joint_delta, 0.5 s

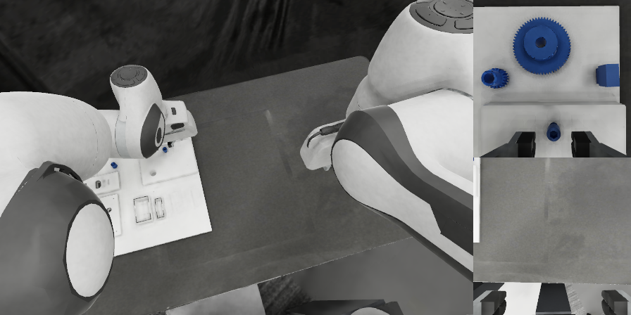R joints 1 -37 -1 -158 -1 119 46, 325 -249 316, -4 -1 -100, -1 -100 1, 78. L joints -9 39 -6 -110 7 148 28, 600 90 56, 0 0 -100, -5 -100 0, 28. Camera 167 8 790, 41 -12 -90, -30 -95 -1

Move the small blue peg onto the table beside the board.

R500500500500500500500501 L498518502508501510500500
